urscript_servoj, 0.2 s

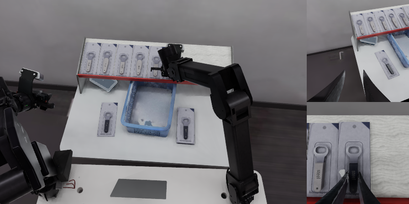R joints 31 123 87 -13 22 23, 502 -85 119, 69 -1 -73, -2 -100 0, 20. L joints 34 60 35 -22 38 35, 291 366 204, 75 -23 -62, -29 -96 0, 35. Camera -215 -36 943, 55 2 -83, 5 -100 1
servoj([0.5424, 2.1528, 1.5127, -0.2229, 0.3810, 0.4091]) # right
rq_move(198) # right
servoj([0.5934, 1.0540, 0.6170, -0.3926, 0.6608, 0.6112]) # left
rq_move(153) # left

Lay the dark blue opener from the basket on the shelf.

rq_move(255) # right
rq_move(150) # left
